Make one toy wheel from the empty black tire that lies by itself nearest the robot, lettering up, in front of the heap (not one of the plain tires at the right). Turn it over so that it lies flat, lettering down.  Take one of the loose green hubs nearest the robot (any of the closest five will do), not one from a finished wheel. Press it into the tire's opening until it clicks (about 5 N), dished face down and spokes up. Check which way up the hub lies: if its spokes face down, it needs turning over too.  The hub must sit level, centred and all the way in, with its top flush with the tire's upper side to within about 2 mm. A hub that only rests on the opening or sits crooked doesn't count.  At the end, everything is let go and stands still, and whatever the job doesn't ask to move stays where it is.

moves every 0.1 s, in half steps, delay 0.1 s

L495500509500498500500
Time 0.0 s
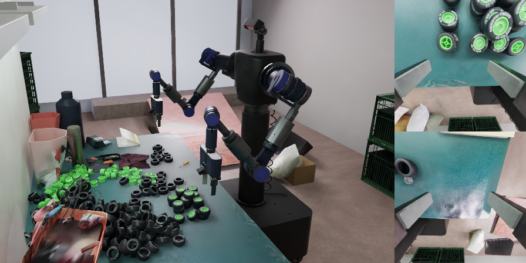C519 R437682815499600498465501594090e489667842 L513680594497600502468497595089e569667606

R496498499 L495502521501496498500
R496498499 L484502545501492498500
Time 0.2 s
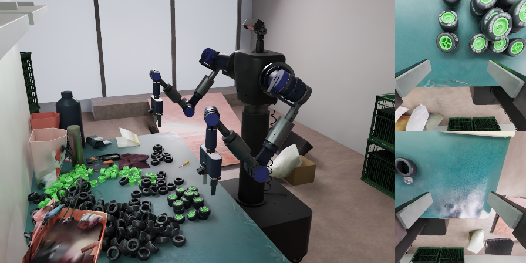C519 R437682815499600499465501594090e489667842 L512680595497600502466497594089e569667608

R496498499 L473502563501488498500
L462502582501484498482
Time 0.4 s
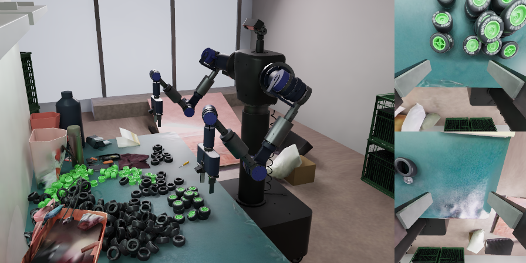C519 R437682815499600499465501594090e489667842 L510680600497600501463497593089e567667611

L454500598501482498482
L448500611501480498494
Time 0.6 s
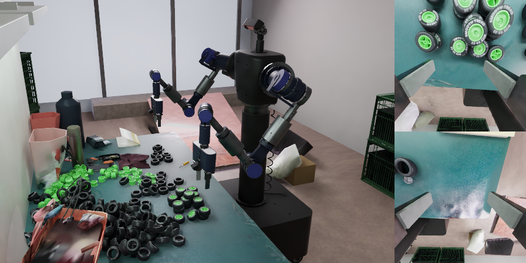C519 R437682815499600499465501594090e489667842 L504681611497600501454498589073e562667621

L445502620501476496500
L443500624501476496500
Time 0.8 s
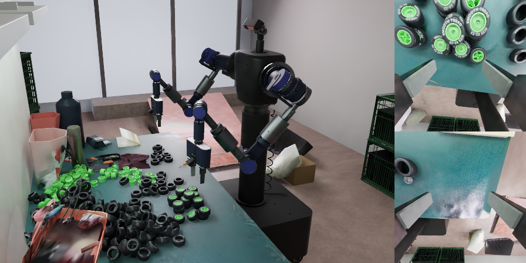C519 R437682815499600499465501594090e489667842 L499681620498600501448498585072e558666628

L441500625499478497500
L445508618499478497500e471478558
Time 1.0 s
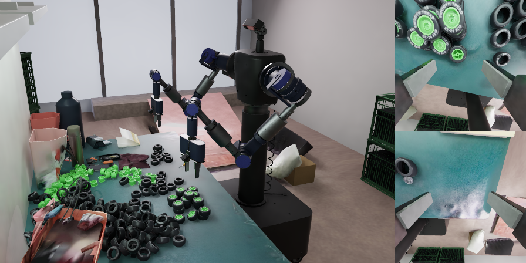C519 R437682815499600498465501594090e489667842 L492681633498600501440499580072e554664637

L449514614501478498500e476480543
L454528598501484498500
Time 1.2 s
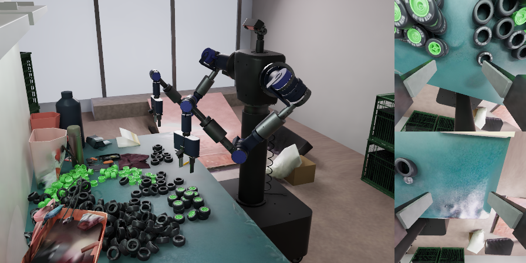C519 R437682815499600498465501594090e489667842 L486682646499600500432499574072e551661644

L463538587501486498500
L474540567501488498500
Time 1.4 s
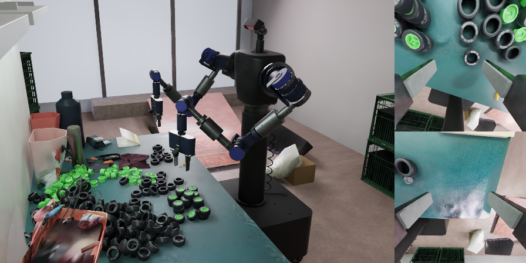C519 R437682815499600498465501594090e489667842 L480685656499600500428499569072e550660648

L483542549501492498500e496498488
L492538529e496504464
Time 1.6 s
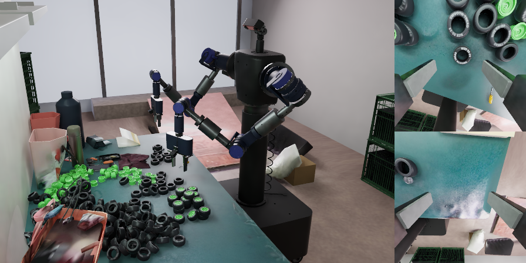C519 R437682815499600498465501594090e489667842 L477689663498600500425499566072e550659651

L501532509
L505518504
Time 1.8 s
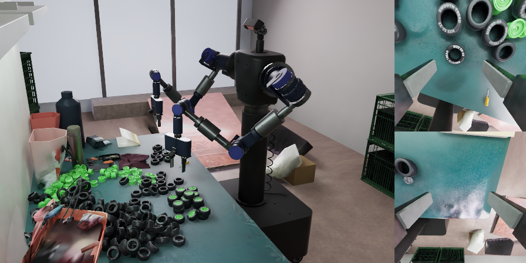C519 R437682815499600498465501594090e489667842 L476693665498600500424498565072e549659648

L506508502e495500473
L504504501e493498472
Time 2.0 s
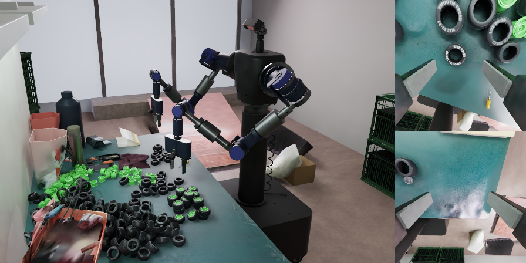C519 R437682815499600498465501594090e489667842 L476694665498600500424498565072e550660647

L504502499
L506502502
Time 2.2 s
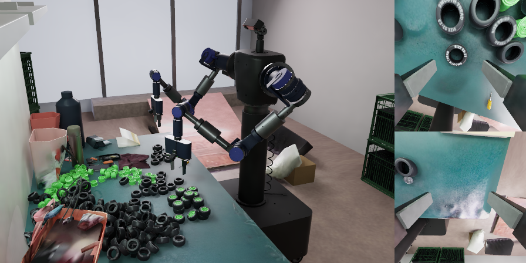C519 R437682815499600498465501594090e489667842 L476695665499600500424499565072e549660644

L504502501
hold
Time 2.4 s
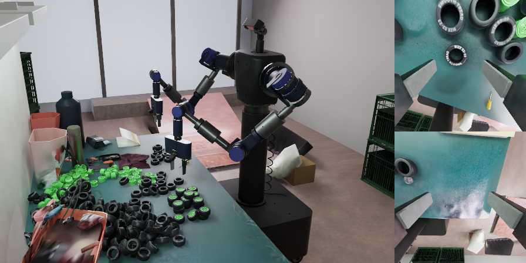C519 R437682815499600498465501594090e489667842 L476695665499600500424499565072e549660644

hold
L503514499
L504528495
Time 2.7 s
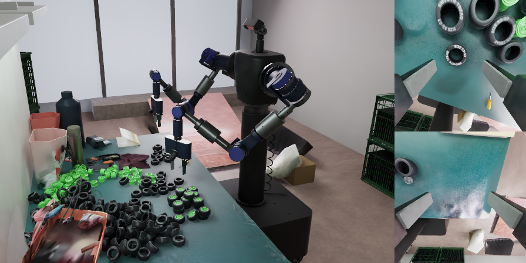C519 R437682815499600498465501594090e489667842 L476695665499600500424499565072e550660644

R502498494 L505540491
R504496489 L504550489e512510460
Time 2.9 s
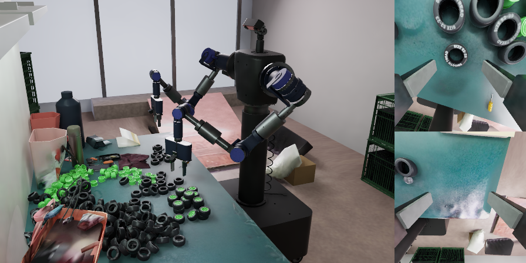C519 R437682815499600498465501594090e489667842 L477698665499600501424498565072e551661643

R507492473496500499500 L503546492e507508456
R511490462492502497500e493498485 L501536496
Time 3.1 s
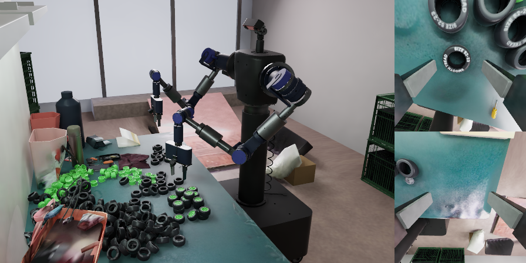C519 R437681813499600498466501594090e488667841 L477703664499600501424499565072e552662639

R517488447487504495500e496498475 L501522496
R520484437481504493500 L503512499
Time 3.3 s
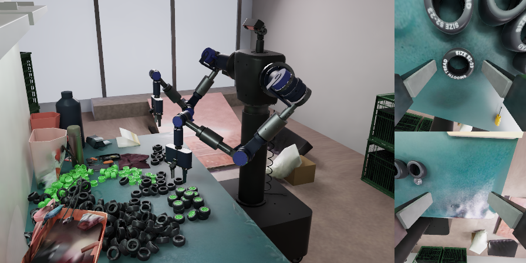C519 R439680808500600494467505594090e488667838 L477706663499600500424499565072e553663637

R524480421472508490500 L500506500498500499471e495496479
R525480411467510486500 L500502500498500499471e490494475
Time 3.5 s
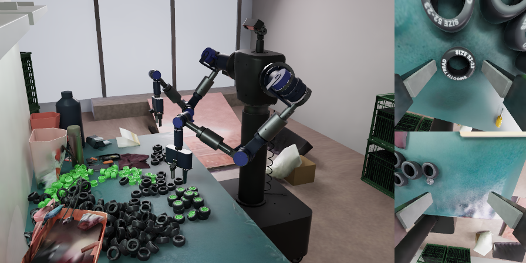C519 R441678801502599486469514594090e489667833 L477707664499600500424499565063e553663636

R530480398459510483484 L501502496501500498488
R531478394457512485484e538504435 L499498497500498500491
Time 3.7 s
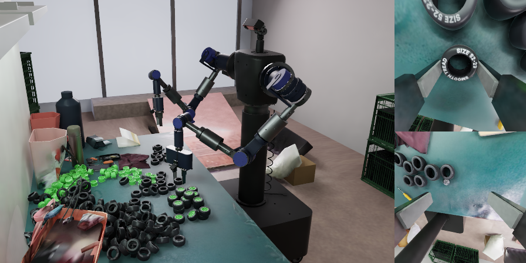C519 R444676791507596473474528592084e491667826 L478708663500600500424500566052e553663634

R534480387453512483495e551506435 L500490500500500500491
R536482381449512482500 L500484500500502500491
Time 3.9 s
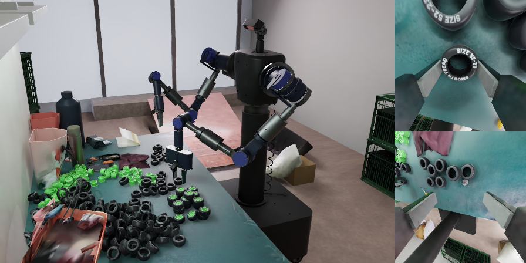C519 R447674780511589457481545587075e495667818 L478708663500600500424500565052e553662634

R539484378448514479500 L498464506504508512490e501500473
R540484376448514479500 L497446509507516522490e513506462
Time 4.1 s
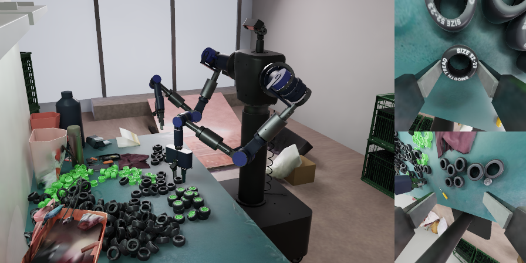C519 R451672767514578439489562578075e503668810 L477705664498600501425498566052e552662633

R540488374448514479500 L493436513511530536490
R541492372448514479500e606500459 L493430519516540546490
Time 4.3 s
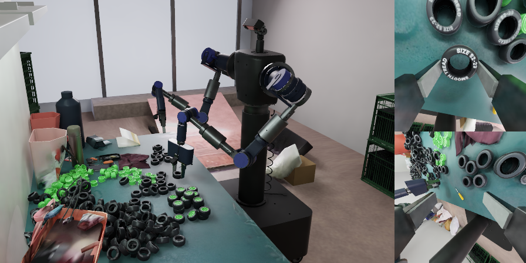C519 R454671753515564425498577564075e513667802 L476698665487599505432488572052e555663629

R540494376450514480500e606500476 L494432523520548558490
R536498386455512482500 L492436529523556567490
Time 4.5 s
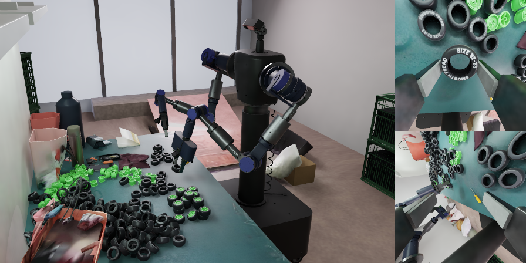C519 R458670740514547413507587548075e524667797 L475689668469594515449471581052e562666622

R537498390461510484500 L492446533526562575490
R534496393463510485500e578486483 L495460532527564580490
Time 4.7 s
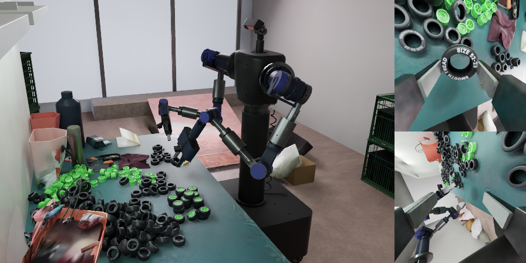C519 R463670724513528405516594530075e536665793 L473680673446575538491450586052e580670610

R532496403471508487500e560504517 L499466534527564580490e642492406
R529498413475506491500 L498470529526564575490e581464393
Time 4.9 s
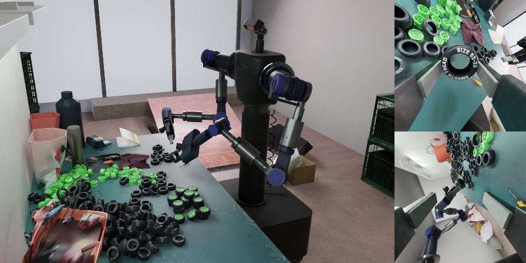C519 R465669716511518402520596520075e542664792 L473678676440558554520445581052e591670601

R525500424485504495500 L500474530527558567490
R522500431491502495500e520506516 L492466523528556569490e473482467
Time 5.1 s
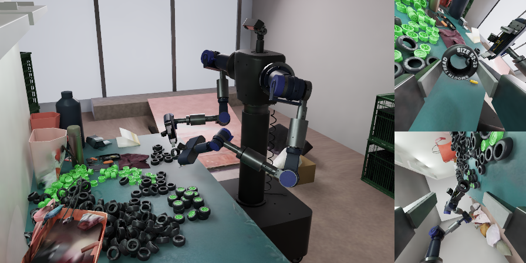C519 R468669707509510401523597512075e546665793 L474675679442538572551448569052e598668593

R517500447e509510518 L490466516525552566490e453510526
R515500457 L486458516529552568490e428520559
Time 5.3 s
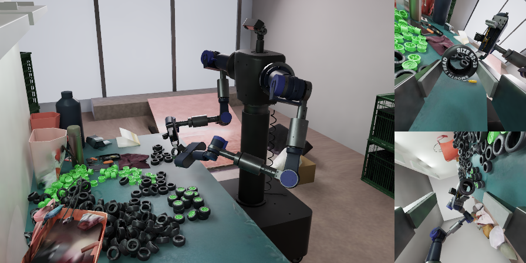C519 R470669700509507401524597509075e548665794 L474676681449526582569456557052e596666590

R510500472 L488452515527540554490e431518556
R506502483e497514527 L491452514524528540490e442510545
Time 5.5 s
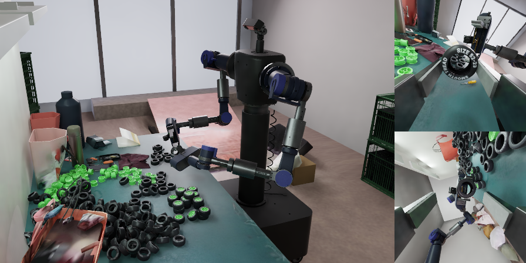C519 R471669696509507401525596509075e548666795 L473674682459512591585467542052e591667594

R503500492e494516530 L495480507511510512490
L499494502
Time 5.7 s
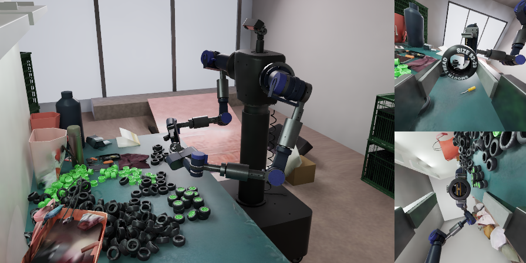C519 R472669694509506401525597508075e547666797 L472670684466501594591475533052e585668598

hold
hold
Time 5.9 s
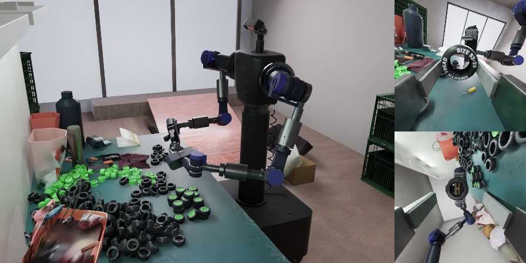C519 R472669694509507401524597509075e547667798 L472669684466500594591475533052e585668598

hold
R502498484
R501498468
R501496456e481508510
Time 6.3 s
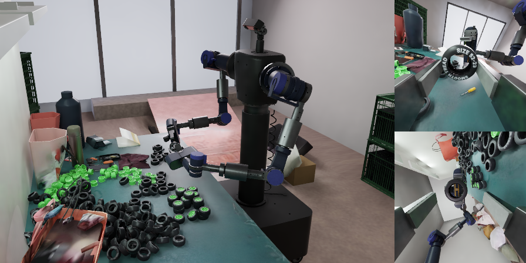C519 R472669693508507401525596509075e547667798 L472669684466500594591475533052e585668598

R502496448e476512515
R501498460
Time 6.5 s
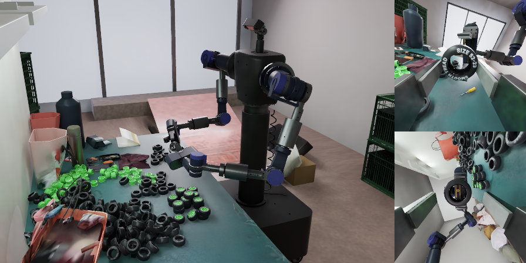C519 R472669687509507401525596508075e545667798 L472669684466500594591475533052e585668598

R501498473
R501498485500500500468e483514524
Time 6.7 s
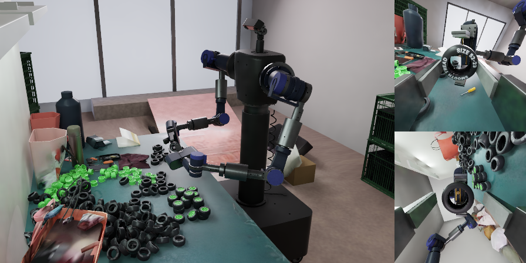C519 R472669683509507401525596509075e543668798 L472669684466500594591475533052e585668598

R499498496500500500468e478520539
R500502500501500503486
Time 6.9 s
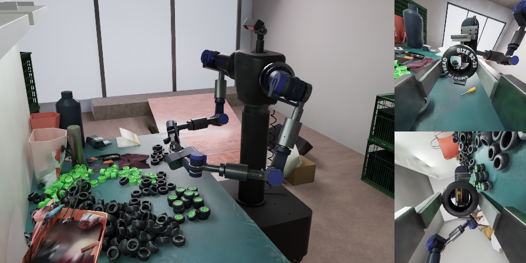C519 R473668681509506401525596508054e542669800 L472669684466500594591475533052e585668598

R500502500499500502491
R500500500500500500491e488510523
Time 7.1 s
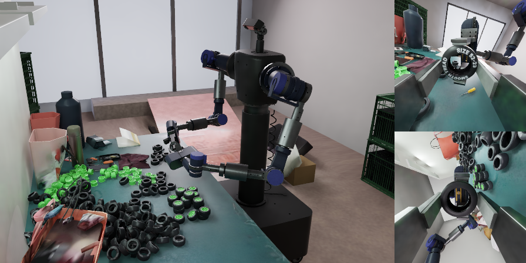C519 R473668681509506401525597509052e540670802 L472669684466500594591475533052e585668598

R497500501500500500492e488510523
L500500500500500500517
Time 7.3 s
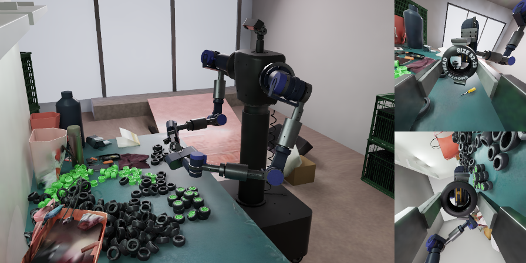C519 R473668681509506401525596509052e539671803 L472669684466500594591475533052e585668598

L500500500500500500517
L500500500500500500506
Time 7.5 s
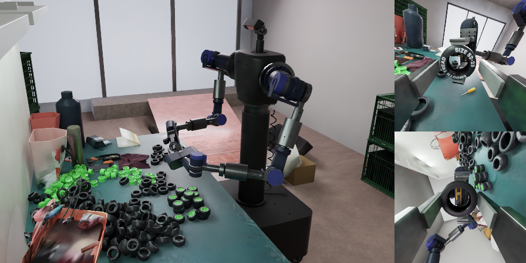C519 R472668682509506401525597508052e539671804 L472669684466500594591475533068e584668598

hold
hold
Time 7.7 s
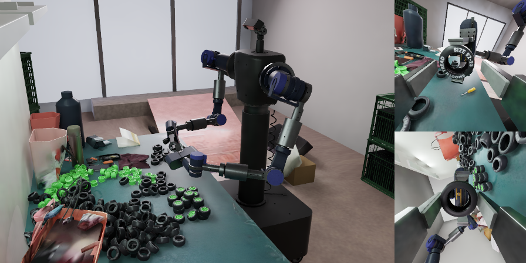C519 R472668682509506401524597508052e539671804 L472669684466500594591475533068e584668598

hold
L503500492
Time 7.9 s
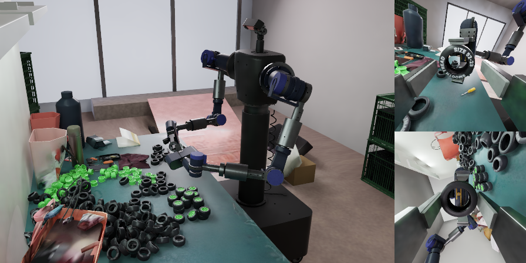C519 R472668682509506401524597508052e539671804 L472669684466500594591475533068e585668598

L505500485
R503500499507500505490e476514532 L509502467496500499500
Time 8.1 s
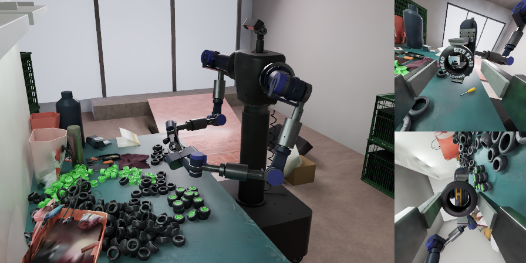C519 R472668682509506401524597508052e538671805 L472669683466500594591475532068e585668598

R504502499512498508490e463516540 L512502453492500497500
R511504500524492517490 L502508439482502496500
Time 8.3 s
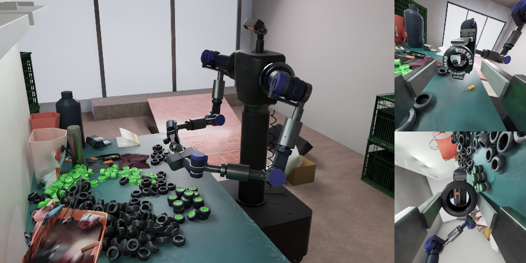C519 R473669682509510401523597512052e536673808 L474669679466502594591475533068e586667595

R509504499534488523490 L491512429470502494500
R509510499546484533490 L472516424458502492500
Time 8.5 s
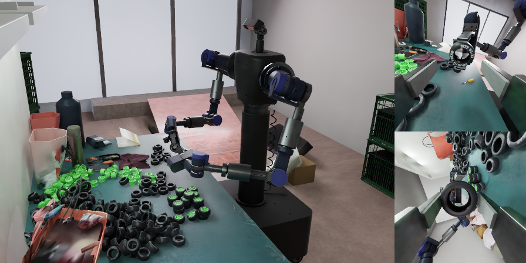C519 R474669682511521403516596523052e530673810 L474671672468510594591475534068e585664589

R509522499554484540490e398488487 L460518426450504491500e439442440
R511536500559482544490e394474469 L447520439440506489479e412434456
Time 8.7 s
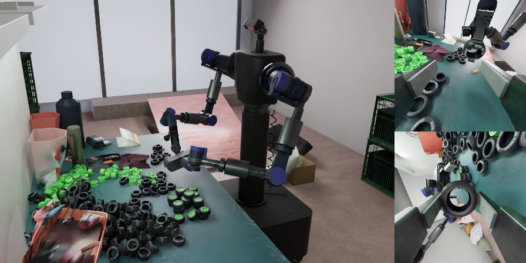C519 R475671682513540409503591541052e521672808 L471673664469527591590477537068e580658582

R515550499562478545490 L437522450436506488479
R510556497564478546490 L429520466432506489494
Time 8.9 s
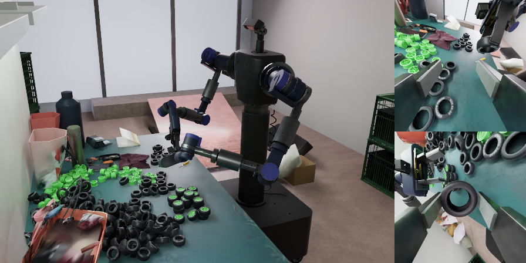C519 R477676682511562422484578560052e510669805 L465675659474548583590481540051e570651578

R509562499566478547490 L424520481430506488500
R509562499559480542490 L425514501436506488500
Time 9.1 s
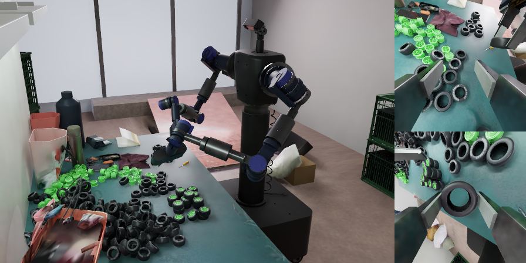C519 R478685683502584446463551578052e501663795 L456679655480574564590488542049e553640579

R507562498556482541490 L431508520438506489500
R506558500547484534490 L442500539448506492500
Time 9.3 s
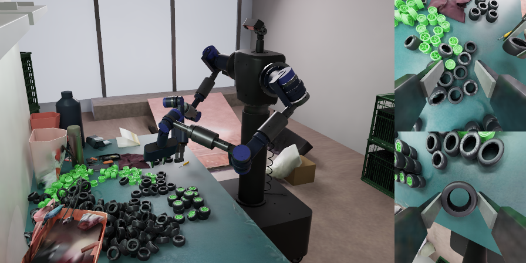C519 R478692683492593465452527583052e498657786 L449681656485588545590493543049e538632586

R503552497539486529490 L454500552454504492500e400446613
R503548497526492518490e496470463 L465500562466504494500e425462609
